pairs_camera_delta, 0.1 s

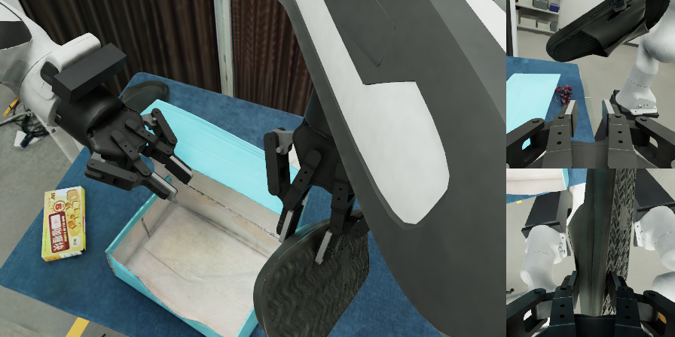R 52 61 430, -25 86 44, 83 42 -36, 30. L -104 13 577, 77 63 -1, -48 58 -65, 27. Camera 859, 0 -54 -84

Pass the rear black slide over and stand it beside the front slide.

R: position x=+34 y=-15 z=+2 rotation rx=+2.7 ry=-6.1 rz=-4.4 grip=-29 | L: position x=+45 y=-2 z=-14 rotation rx=+3.6 ry=+8.9 rz=+0.4 grip=+1
